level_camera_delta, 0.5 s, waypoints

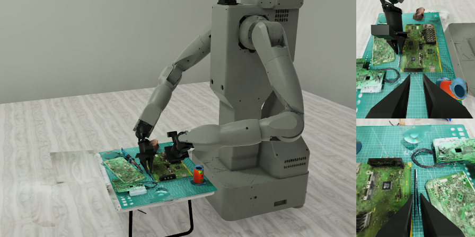R -146 907 1718, 20 75 -63, -95 0 -30, 16. L -26 797 1630, -23 71 67, 94 -1 33, 27. Camera 926, 0 34 94, 100 0 0

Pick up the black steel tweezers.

R497505499500500500499 L500500500500500500499
